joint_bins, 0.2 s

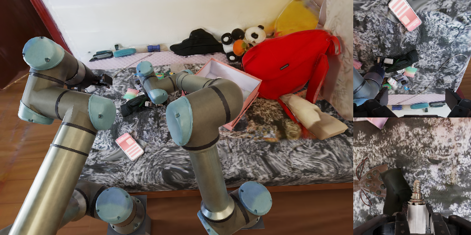R joints 115 -58 92 -131 -95 -57, 571 137 54, 13 -2 -99, -98 13 -13, 28. L joints 72 -127 112 -104 -82 -15, 378 307 421, 49 0 -87, 0 100 0, 88. Camera -166 14 980, 57 0 -82, -4 -100 -3

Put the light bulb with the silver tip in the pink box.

125 118 123 143 130 120 1 128 128 128 128 128 128 255
